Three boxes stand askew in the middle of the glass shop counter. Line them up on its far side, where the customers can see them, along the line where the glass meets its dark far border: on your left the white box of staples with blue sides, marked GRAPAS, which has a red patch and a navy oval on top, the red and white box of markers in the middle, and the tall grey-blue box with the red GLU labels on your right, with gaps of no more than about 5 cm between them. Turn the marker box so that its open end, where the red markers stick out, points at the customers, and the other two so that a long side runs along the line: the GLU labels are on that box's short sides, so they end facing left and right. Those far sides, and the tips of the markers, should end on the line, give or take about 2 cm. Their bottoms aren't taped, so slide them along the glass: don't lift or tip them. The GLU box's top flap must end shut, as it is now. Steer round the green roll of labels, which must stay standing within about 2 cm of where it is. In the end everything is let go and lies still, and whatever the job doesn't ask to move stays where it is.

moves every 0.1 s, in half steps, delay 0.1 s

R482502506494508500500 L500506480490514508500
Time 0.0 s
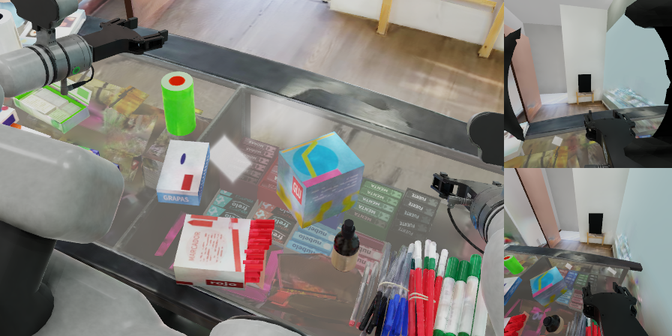C546 R572639376517558579597503478062e552634283 L461633460556525579582499442062e398654366

R466504510488514502500 L501514462482526516500
R440500519478518500500 L495512450478536528500
R430502523470526504500 L495516440474544534500e423412599
R410492533476530500500 L491514438477546538500e437402593
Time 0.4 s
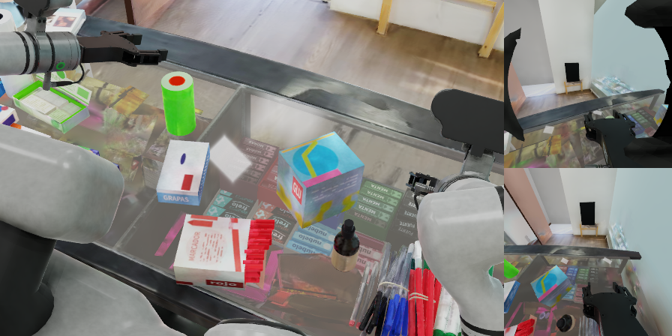C546 R563642378524570568593505463062e555627295 L462637450567543560567498426062e390646377

R399492539484536500500e475404678 L489514442479544538500
R381496544486534504500e456376657 L493514440481546538500
R383496542484536506500 L493514438483546540500
R391492538482536508500 L493522438487544542500
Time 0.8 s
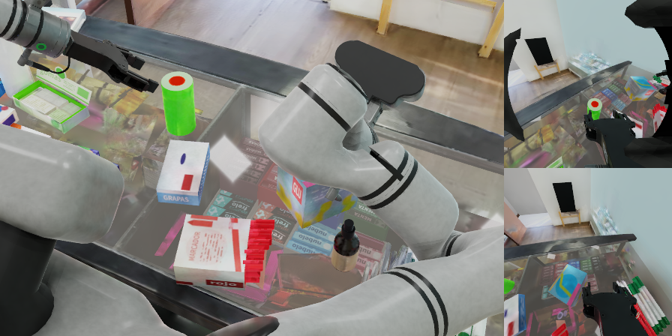C546 R543644384537580547578502437062e551608327 L461642436567569528539499408062e383628392

R385500536482534514500e393428598 L495528440491544542500
R396504531486532516500 L497548442493542538500
R408504529488528516500 L499562444495538536500
R426506521490522514500 L501560452498532530500e522476512
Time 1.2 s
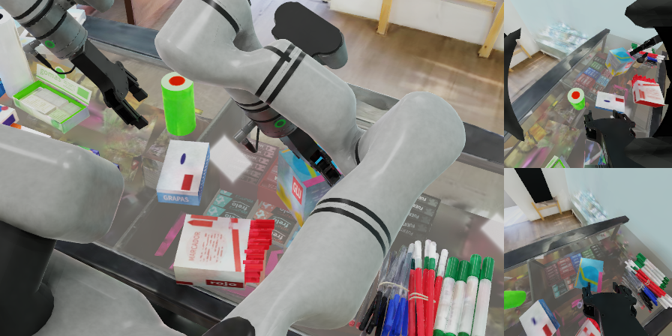C546 R523645390538588527558500419062e532593345 L459651424549587505509500400062e389616400

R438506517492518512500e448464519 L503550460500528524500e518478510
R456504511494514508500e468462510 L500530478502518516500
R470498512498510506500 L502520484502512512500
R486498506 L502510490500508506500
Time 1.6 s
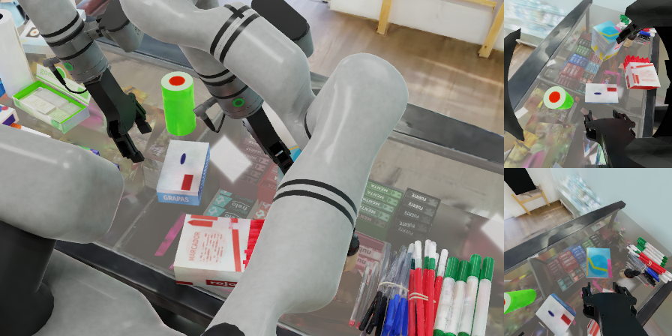C546 R512646393534592518547499412062e522588350 L459661417534594497492500400062e393613401

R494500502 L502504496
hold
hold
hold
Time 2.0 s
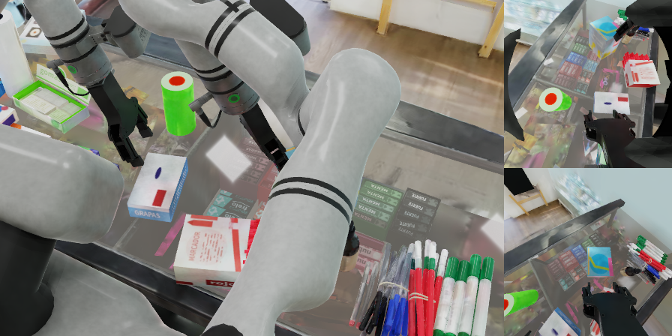C546 R511646394534593517546500411062e521587350 L459662416532595497490500400062e394613401

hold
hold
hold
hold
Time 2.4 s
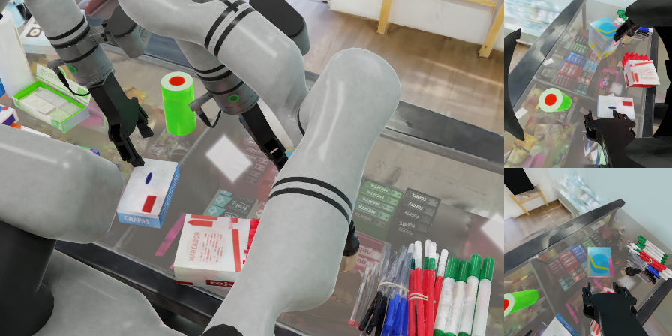C546 R511646394534593517546500411062e521588350 L459662416532595496490500401062e395612401

R502518498 L496494494502500504500
R504534498500502500500 L492490490502502508500
R508554500 L486486486502506512500
R508566502e520520494 L482486486502504514500e500458510
R508576502e522524492 L478490482504506516500e496454510
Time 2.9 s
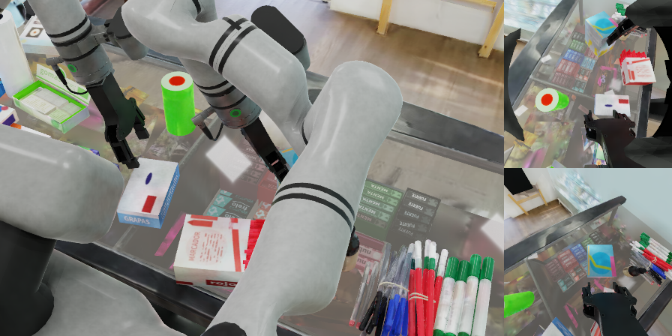C546 R511654394534592517546500411062e522592350 L457660413526596496488499401062e396610402

R510574502 L478492486506506516500
R510568502 L480496484504506516500
R508562502 L482498484504506516500
R518536512500510500500 L486498484504504512500e500464504
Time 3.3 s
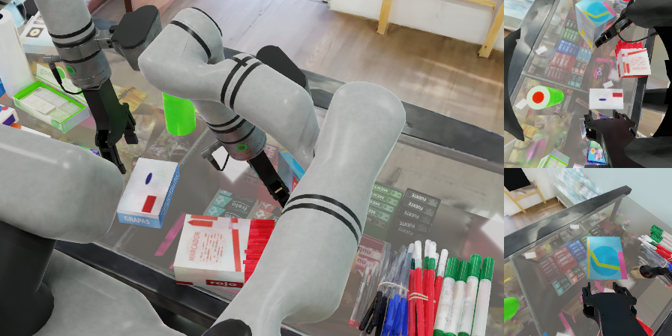C546 R513668395534592517546500411062e525597349 L453660410514599498484500401062e397604403

R526518520500518500500 L488498486502504510500e494460504
R540504533502530498500 L490494498504502506500
R549500539502540498500 L494496498502502504500
R565498537502538494500 L496498496
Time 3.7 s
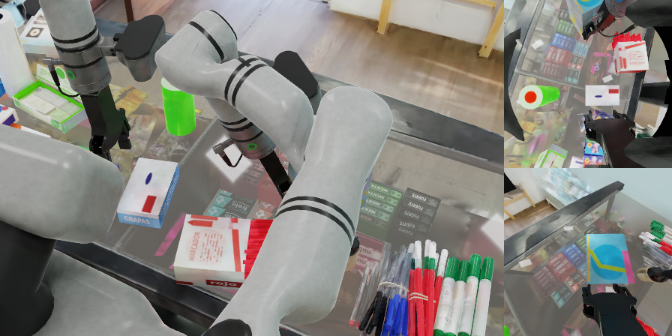C546 R519671400536593512531500405062e522599350 L451660407508600499482500402062e398598404

R578498531502532492500 Le490474500
R584498521504518478500 Le488470500
R588498515506508466500 L500494506
R574500511504500468500 L500496504
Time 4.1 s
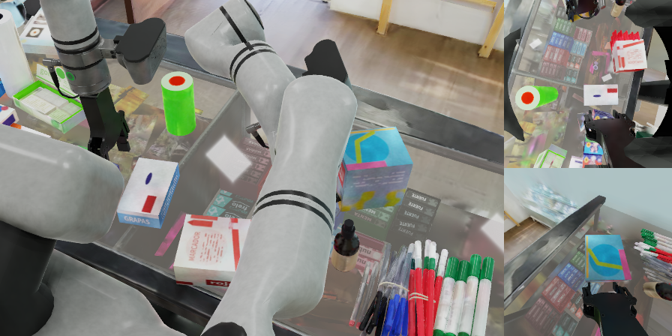C546 R535671405548587507513500401062e515598352 L450660407507600498481499402062e397596404

R572500509502500474500
R560502505502502482500
R550502503502500486500 Le494484500
R536502503500500490500 Le494480500
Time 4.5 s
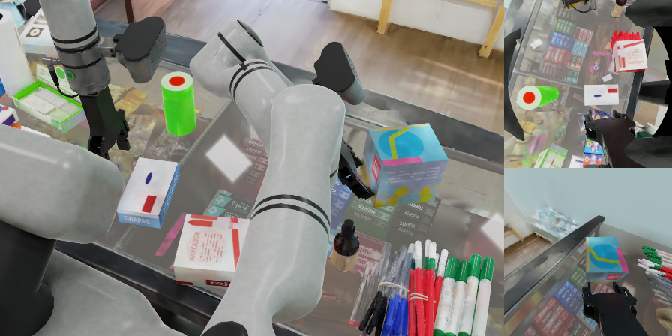C546 R548671407562578509514500401062e515601352 L450660407507600498481500402062e396595404

R528500502500500494500 L500498504
R516498500
R508500500
R506498500
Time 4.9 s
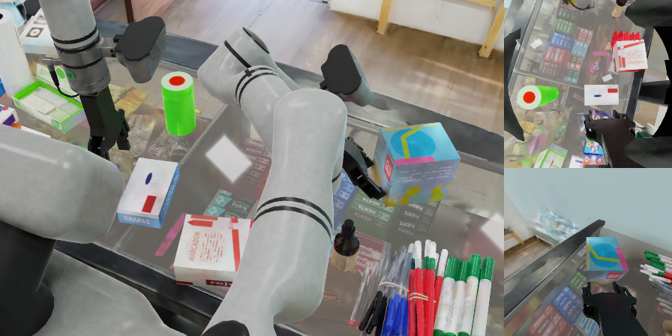C546 R552671408564576509514500401062e516602352 L451660407507600498481500402062e395593404

R506498498
R504498498
R504498498
R504498498
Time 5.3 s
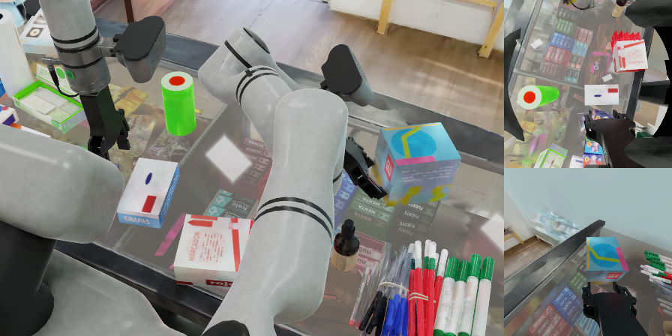C546 R552671408564576509514500401062e516602352 L451659407507600499481500402062e395593404

R504498500
R504500500
R504500500
hold
hold
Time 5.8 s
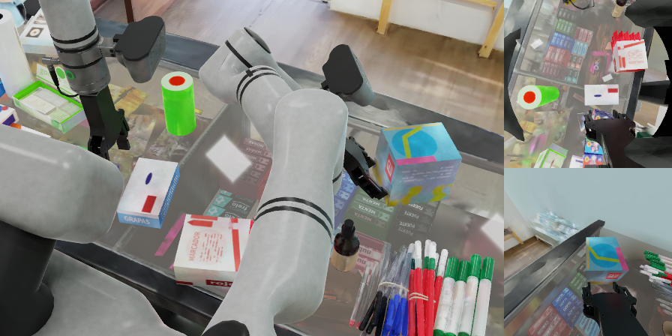C546 R553671408564576509514500401062e516601352 L450659407507600499481500402062e395593404

R488482498 L500516498
R474466496 L502534498
R476432498502496500500 L502550498
R486408496502492500500 L502558496
R504394496502488500500 L508548494500496500500
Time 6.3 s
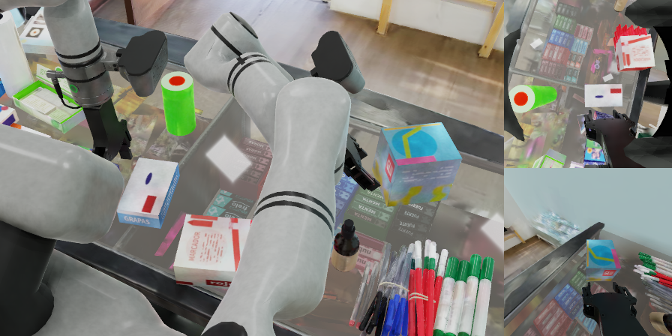C546 R548662407564576510516499401062e517597351 L451666407507600499481500402062e395597404

R510396496500482502500 L518534492500492500500
R524428488500464506500 L532516484500476496500
R534462482500446508500 L540504479498462494500
R548488473496440508500 L548498479500458492500
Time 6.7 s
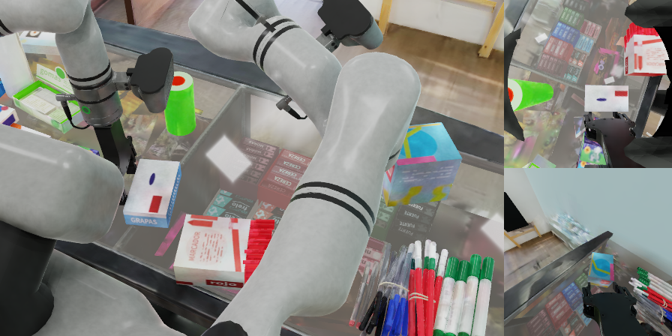C546 R549646406558578524538500408062e531587345 L454672405508600500496500400062e396601404

R548494473496440508500 L552498483502454492500
R546498473496440506500 L554500487502452492500
R548498471496442506500e584512381 L554500489502452492500
R546498469494442506500e566514385 L556498495504454492500
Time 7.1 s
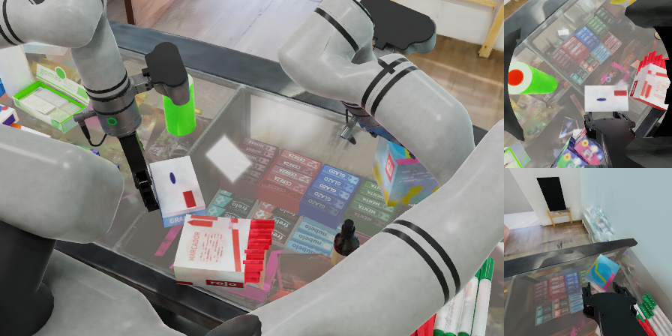C546 R556645402537582544577499436062e553586324 L463672402512599504533500406062e402602404

R546502467492444506500 L556498497506454492500
R544504469492444506500 L556500505506454490500e550516491
R546502471492446506500 L556500509508456490500e550516489
R540502473492450504500 L560500523510456490500
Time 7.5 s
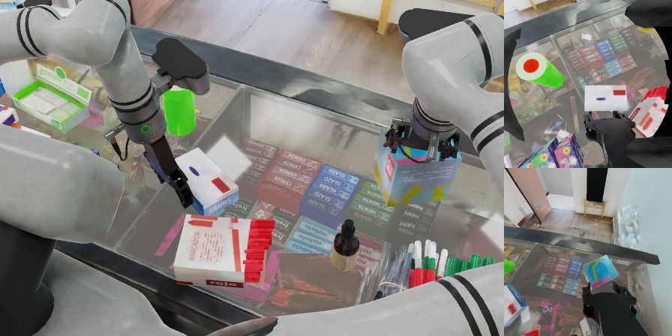C546 R564645396510586550599498484062e562588306 L475672404515598515568500427062e412603402

R534500476492452504500 L568498533514458488500
R524500482494464504500 L569498549516460486500
R514500490496478504500 L565500555518464488500
R502500496498488502500 L559500565518468490500
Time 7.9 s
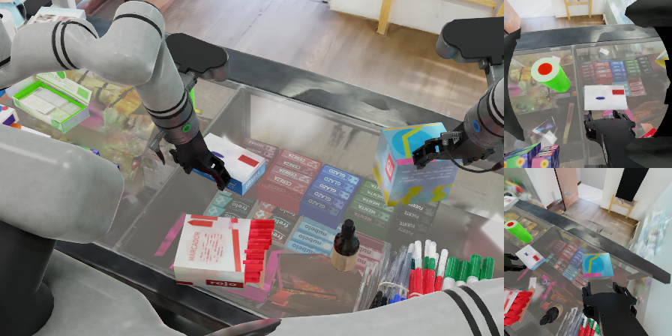C546 R569645393496588547599498511062e563589304 L485672412517594528585500448062e421604400

L555498567516474492500
R496498500 L549498575516480492500
L545498577516486494500
L537498579514496494500
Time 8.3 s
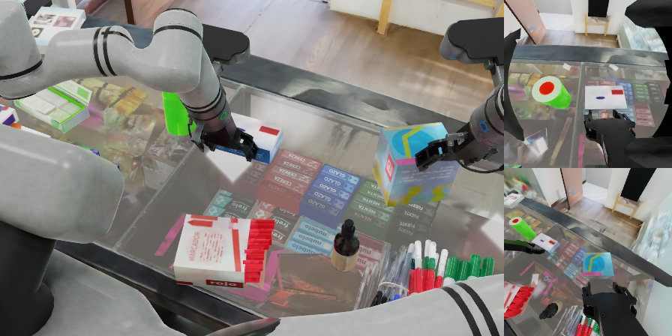C546 R570645392494589546599499514062e563589305 L495672428516589542593501464062e429604396

L535498579514504494500
L527500574512506494500
L525500564512508494500
L521500552510508496500e502516496
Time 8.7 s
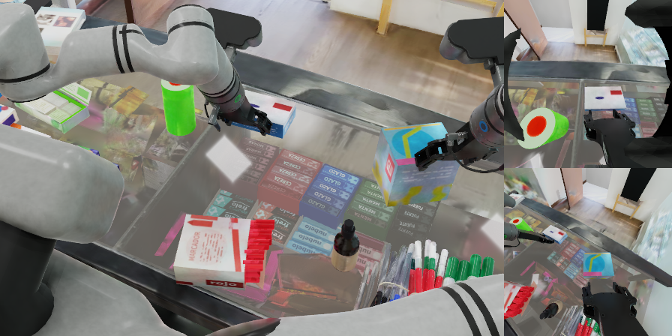C546 R569645392494588546599499514062e563589305 L502672443521584550592500461062e432604395

L515502544508506496500e502516496
L512504528504504496500
L508504522504504498500
L506502512
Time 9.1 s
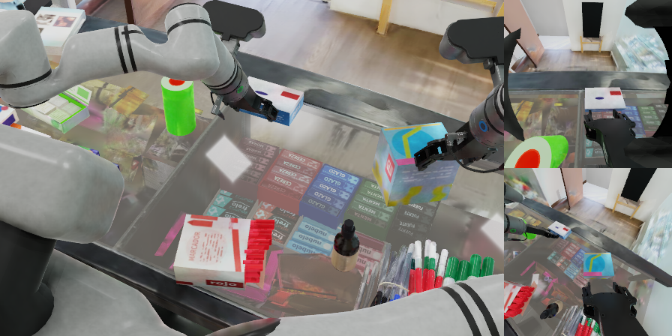C546 R569645392494588546599499514062e563589305 L505671451525581553590500457062e432606395

L502502504
hold
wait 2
R500516504 L494488484
R498534508 L486474468498502500500
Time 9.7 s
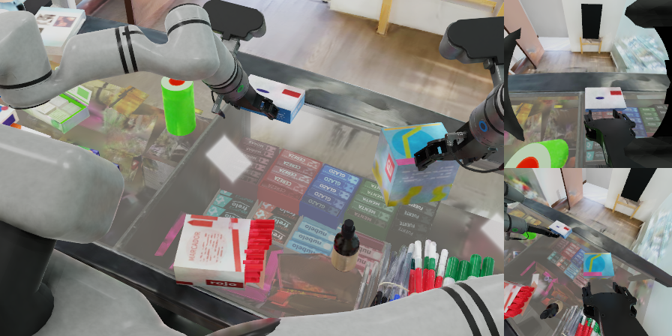C546 R569645393494588547599499514062e563590305 L505671451526581553590500456062e431606395

R498560508 L471470446492516504500
R498572508498500502500 L461470427488528508500
R498582506 L449470407484540512500
R498584508 L443470395480550514500
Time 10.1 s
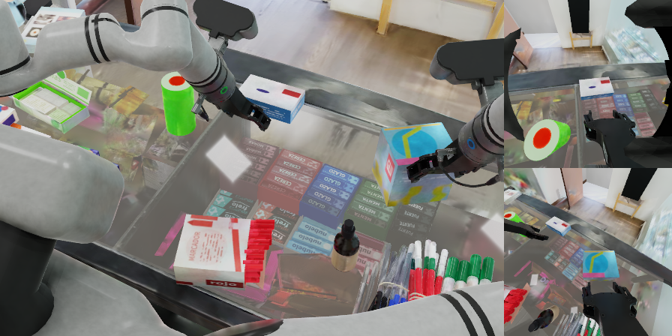C546 R569656395494588547599499514062e563595305 L500666437530585543581500442062e423604399

R498578506 L440470393482552518500
R496566508 L438470391484552520500
R494542518500508502500 L442470387486554522500e490482504
R490524530502516502500 L442470387488552524500e506482500
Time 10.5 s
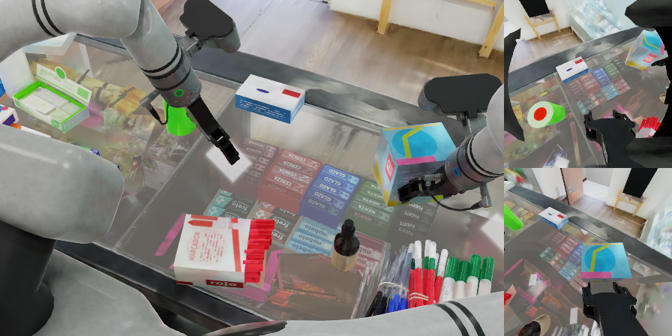C546 R569669397494588546599500513062e562602307 L489660414531593519553500415062e415599402

R481508548504528500500 L444482383490552526500
R475502558504540498500 L448488383492554526500
R475498562504544496500 L453494399496550524500
R477498562504544496500 L459496407498546520500
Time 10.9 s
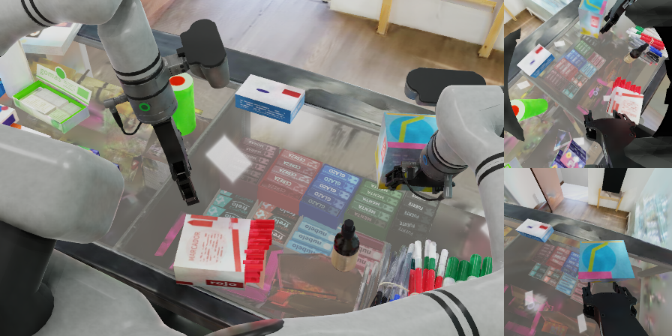C546 R566671405506588548599501485062e560604313 L478657391517598503518500402062e418596402

R483498556506538496500e467512562 L465500423500536516500
R487500550506532496500e465516558 L471500436500530514500
R495504536504522498500 L479500456502522512500
R498504526502512498500 L486500468502516508500e512472494
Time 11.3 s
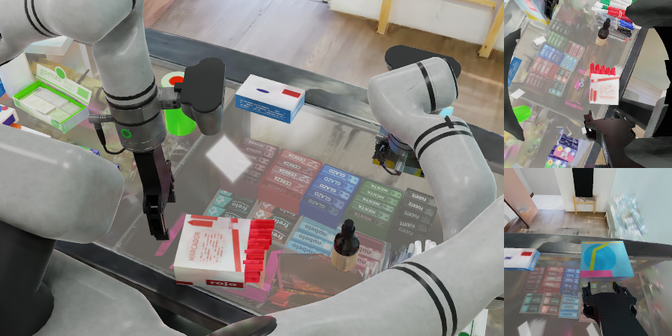C546 R564670416521586547591501459062e555605323 L472657376506600499494499400062e424594400

R502502512500506498500 L492500484500508504500e500476498
R500502504 L500494498
L500496504
hold
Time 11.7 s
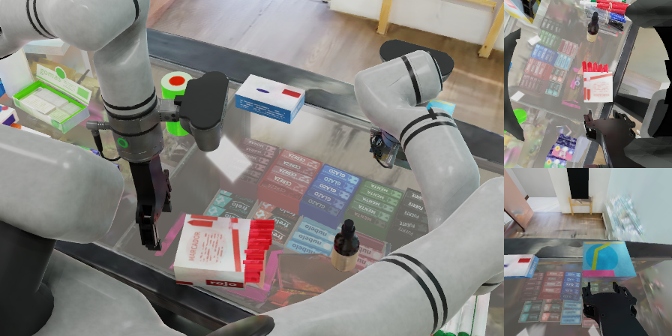C546 R564670418523585547589500455062e553605327 L471657373504600499488499401062e425591399

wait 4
R494488488 L502518500500500494500
R488478474 L504536502500500488500
R503462454504498500500 L506552502500500490500
R521452440506496498500 L512558500
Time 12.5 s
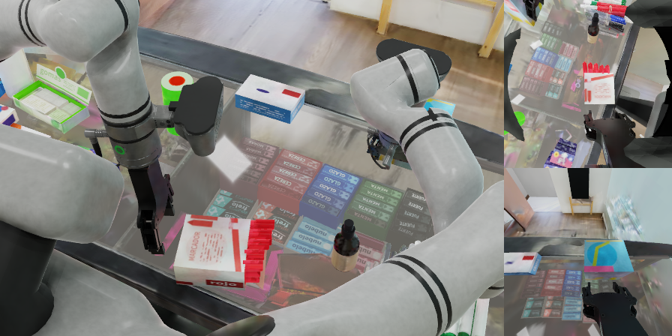C546 R562668415523585548590500456062e555604323 L471661374509600500488501401062e422594400

R545444427506496496500 L520544492498496498500
R551442421508496494500 L526530486498492498500
R553448423508496494500 L534514480498476498500
R547454429506496496500 L540506473498462500500
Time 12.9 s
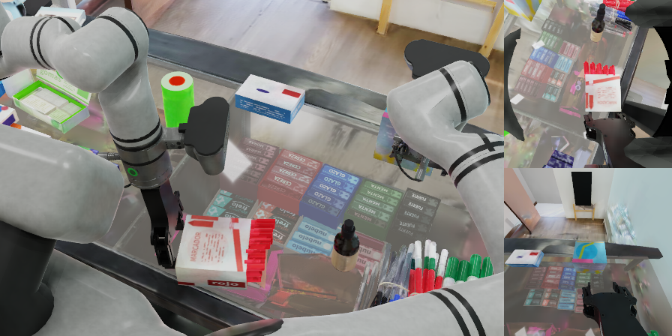C546 R568657402522581553592501460062e562599308 L475669373510599500495500400062e424599399

R539462443504498498500 L552502473500456500500
R533470452504498498500 L556502473500452500500
R520480466e503498458 L560500477500450500500
R516486474500500498500e500500472 L562502481502450500500
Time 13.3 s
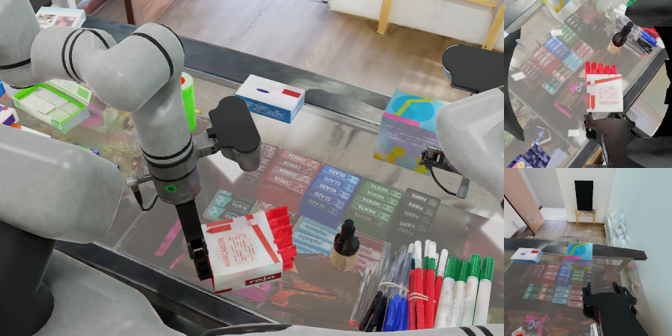C546 R575649392522579557593501463062e565595294 L485669369510599503530500405062e434598394

R506494486 L564502491502450500500
R502498492 L562502495500450498500
L562502503502448498500
L562502507502448498500
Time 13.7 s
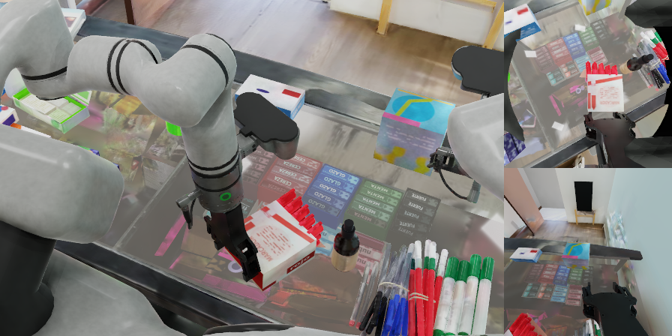C546 R576648390523579557593500463062e565595291 L498669368508599507564500423062e445596386

L562502515506448496500
L560502523510450494500
L556502529514452492500
L552502533518450492500
